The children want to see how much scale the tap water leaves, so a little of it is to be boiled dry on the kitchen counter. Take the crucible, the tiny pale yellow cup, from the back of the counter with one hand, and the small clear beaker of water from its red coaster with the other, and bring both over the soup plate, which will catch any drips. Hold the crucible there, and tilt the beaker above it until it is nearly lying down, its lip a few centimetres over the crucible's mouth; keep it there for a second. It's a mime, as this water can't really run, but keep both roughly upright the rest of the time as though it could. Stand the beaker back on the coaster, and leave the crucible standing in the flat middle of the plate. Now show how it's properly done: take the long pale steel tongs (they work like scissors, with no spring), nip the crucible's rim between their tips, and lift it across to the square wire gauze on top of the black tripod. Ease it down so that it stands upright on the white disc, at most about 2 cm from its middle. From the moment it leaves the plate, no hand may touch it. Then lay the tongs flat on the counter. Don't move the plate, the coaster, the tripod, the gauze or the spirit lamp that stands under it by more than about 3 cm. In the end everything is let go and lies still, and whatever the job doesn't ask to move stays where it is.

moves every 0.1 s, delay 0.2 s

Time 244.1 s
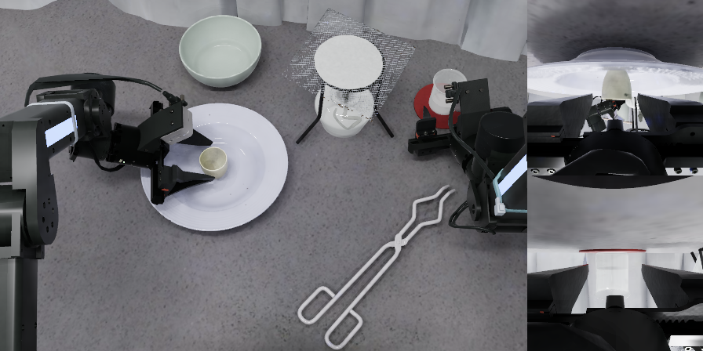C561 R562713400487536592401499487069 L466707372586550509489501599061

R497487476500496500500 L491486493500502500500
R493488477500495499500 L498489490501504501500
R488492471498494499500 L507493484500507502500
R484493468498493499500 L510494481500508502500
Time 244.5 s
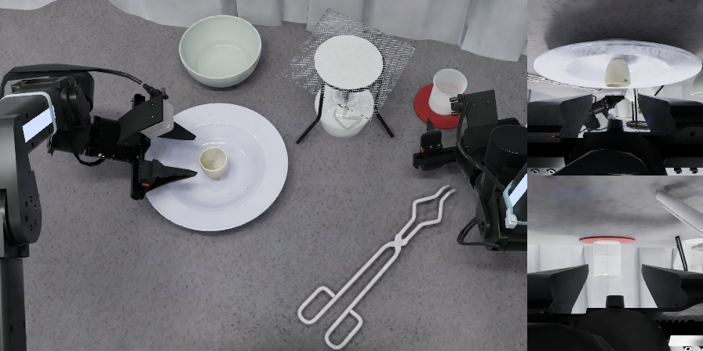C561 R561710390484538591402499483069 L463702370586550506492501600061

R482493468498492499500 L516497478500510503507
R481493468498491499500 L519499476501511504507
R481494468498491499500 L522500474501512504500
R487494480499494499500 L514500483501508503500
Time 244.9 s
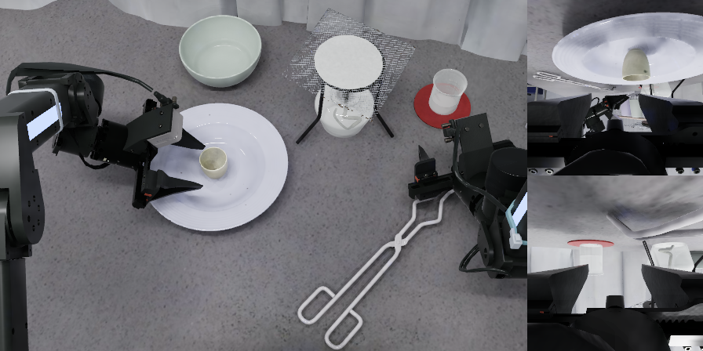C561 R554709377476543587403499474069 L468700362585553496504501600067

R487494479499494499506 L512500483500507503500
R485495472498494499506 L514501480500508503500
R481496467497492499500 L520500476501511503500
R487494479499494499500 L514500484501508502500
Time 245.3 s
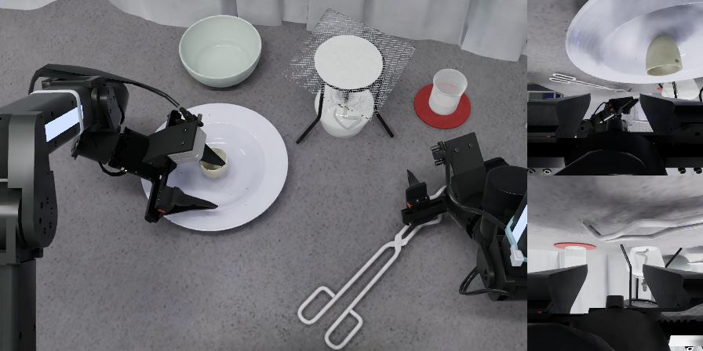C561 R549709367470547583406499467074 L474700355582555487514501599068

R488494479499494499500 L511500486501508503506
R485495472498493499500 L510502484500509503506
R480496467497491499500 L515502481500511503500
R487495479499494499500 L510501486500508502500
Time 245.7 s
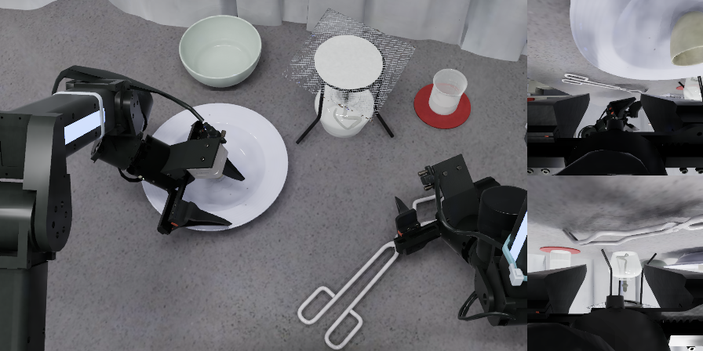C561 R544709356465552578409499459075 L480701349579558479526500597073

R488495479499494499500 L508502487501508502500
R485495472499494499500 L509503486501510503500
R481495466498492499500 L513504483500512503500
R488495479499495499500 L509503486499508502500
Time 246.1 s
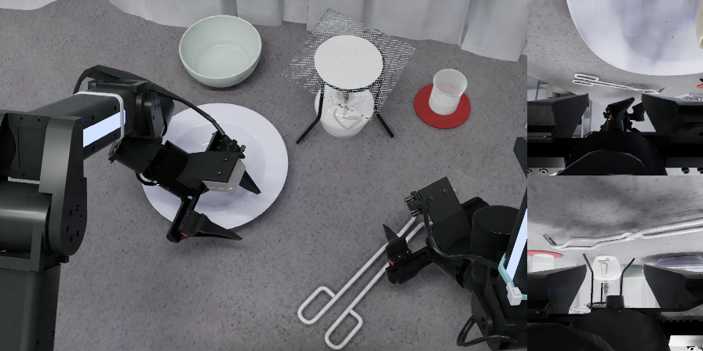C561 R538709346460555573412499452075 L484701344575560471536499593073

R488495480499495499506 L508504485500508502506
R485495472498494498506 L511505482501510502506
R482496466498492498500 L516506477500512503500
R489496479499495499500 L511504483499508502500
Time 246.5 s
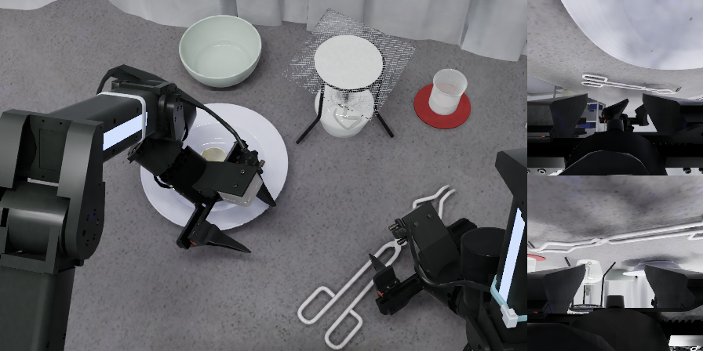C561 R533708337456558568416499446078 L488702340570562464546499589077

R490496479499495499500 L510505483500508502500
R487496472498494498500 L512506480500509503500
R483496466498493497500 L518507475501511503500
R489496479499496498500 L513505483501508502500
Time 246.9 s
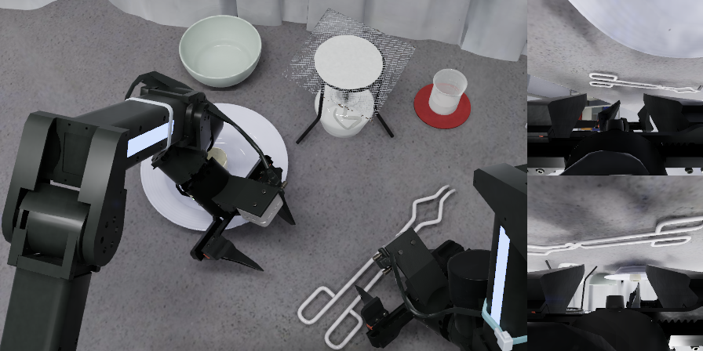C561 R526708325451562561421499438080 L494704333563564456557500582078

R489498483499497499500 L511506486501507502505
R488501482499497499500 L510508487501506501505
R487502480498496499500 L513510484501507501500
R492501486499497500500 L509509487500505502500
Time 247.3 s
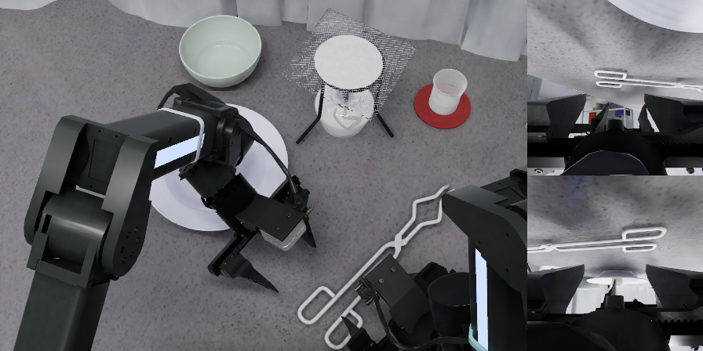C561 R522708318450565557425501433080 L499706327558565451564500577081

R494504493 L505509491500503501500
R494506497 L503510493
R494505500499500500500 L503510493
R495503500 L504508494
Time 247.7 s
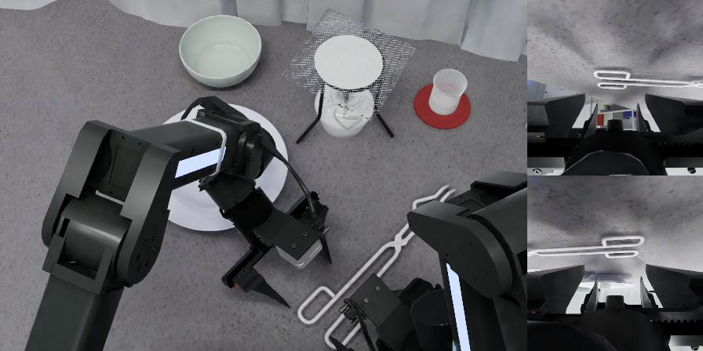C561 R518711313448566554428501430080 L502709323555566449568499573082

R497505499 L504507494500501501500
R497505498 L503507494
R497504499 L503507494
R497502499 L502507495
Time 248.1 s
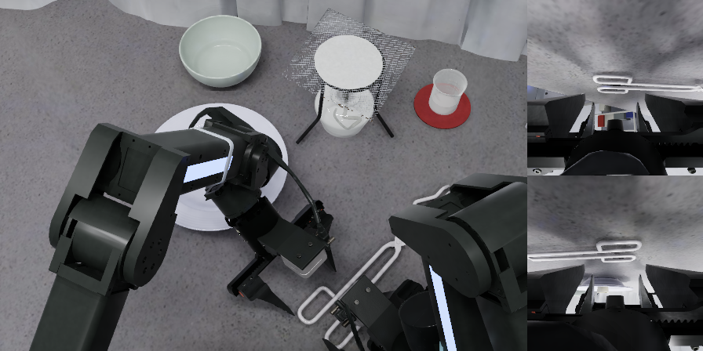C561 R516714314448567553429501430080 L504712321555566449569499572082

L500504497
L499502498
L499501498
L499501498
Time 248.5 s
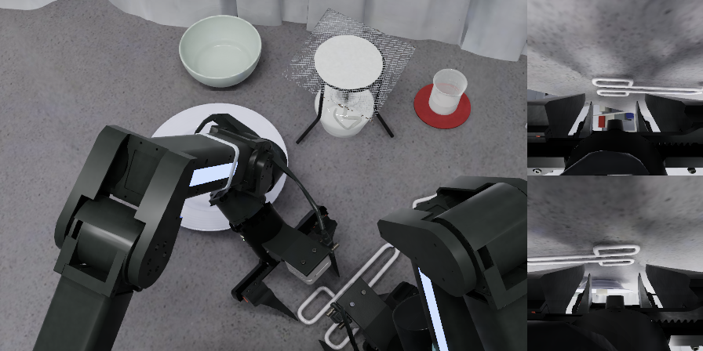C561 R515715314448567554429501430080 L505713321554566449569499572082

L499501498
L499501498
L499501498
L499501498
